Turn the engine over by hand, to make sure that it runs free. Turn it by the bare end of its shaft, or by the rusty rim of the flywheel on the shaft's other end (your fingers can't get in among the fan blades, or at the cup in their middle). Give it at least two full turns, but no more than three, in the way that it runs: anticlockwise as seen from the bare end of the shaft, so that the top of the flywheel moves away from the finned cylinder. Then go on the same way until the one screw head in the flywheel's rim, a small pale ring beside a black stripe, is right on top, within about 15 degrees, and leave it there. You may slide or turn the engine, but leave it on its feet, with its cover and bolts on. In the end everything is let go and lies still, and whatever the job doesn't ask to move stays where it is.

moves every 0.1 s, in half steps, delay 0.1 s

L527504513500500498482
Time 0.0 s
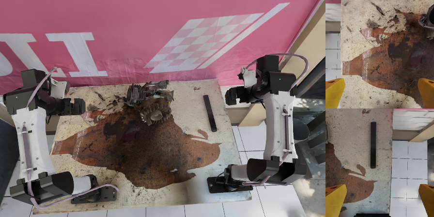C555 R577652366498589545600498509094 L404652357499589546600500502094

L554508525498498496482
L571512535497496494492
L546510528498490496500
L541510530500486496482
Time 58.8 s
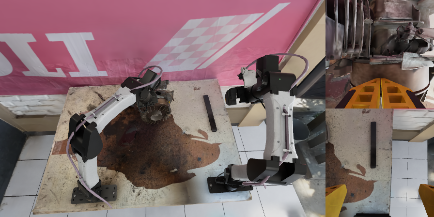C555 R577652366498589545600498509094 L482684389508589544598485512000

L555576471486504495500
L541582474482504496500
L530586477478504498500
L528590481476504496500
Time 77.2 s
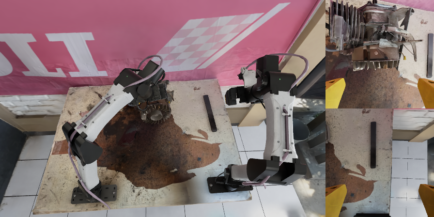C555 R577652366498589545600498509094 L486661379512587548598481510094

hold
hold
hold
hold
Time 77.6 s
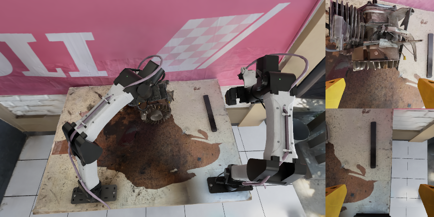C555 R577652366498589545600498509094 L486661379512587548598481510094

done
